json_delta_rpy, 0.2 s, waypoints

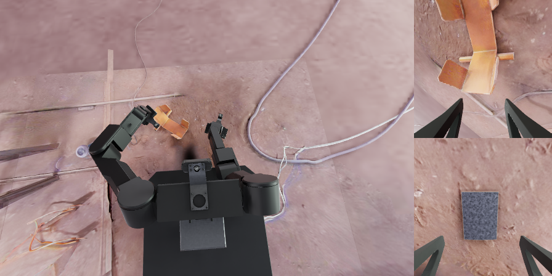R 459 -111 73, 17 -6 -98, -38 -93 -1, 90. L 538 281 209, 28 -18 -94, -62 72 -32, 50. Camera -49 -22 1425, 33 -2 -94, -7 -100 -1

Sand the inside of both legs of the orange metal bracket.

{"right": {"position": {"x": -4.6, "y": 3.8, "z": -14.6}, "rotation": {"roll": 0.1, "pitch": 0.8, "yaw": -0.1}}, "left": {"position": {"x": 3.0, "y": 2.6, "z": -12.2}, "rotation": {"roll": 5.6, "pitch": 2.2, "yaw": -6.0}, "grip": 0.49}}
